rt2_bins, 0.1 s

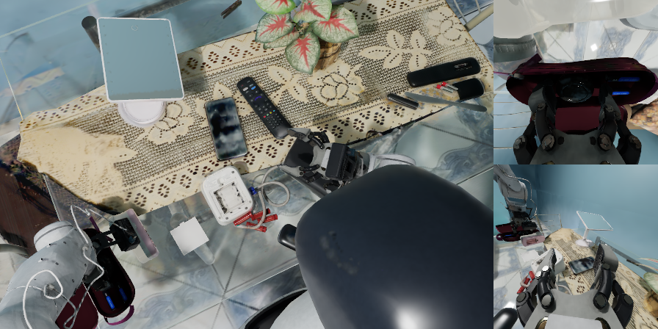R 414 -123 199, 67 73 16, 70 -69 22, 73. L 417 356 14, 0 -1 -100, -100 -7 0, 76. Camera 116 134 1200, 29 -16 -94, -49 -87 0

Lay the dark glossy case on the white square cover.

0 128 128 128 128 128 128 98 128 128 128 128 128 128 180
